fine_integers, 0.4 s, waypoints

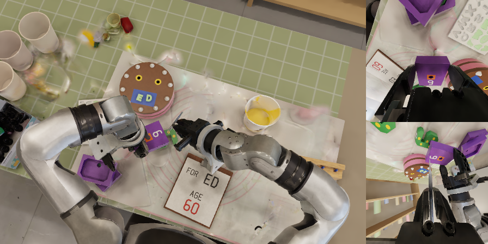R 259 81 162, 24 74 -63, -87 45 21, 8. L 210 167 68, 0 -3 -100, 72 69 -3, 60. Camera 78 9 924, 24 8 -97, 31 -95 0
25856,8069,16177,-11313,20967,7913,810,21039,16710,6794,12224,28815,-517,5995

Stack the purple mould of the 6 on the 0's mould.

25857,8069,16177,-11304,20974,7938,0,16182,19644,9963,5426,33855,2117,1923
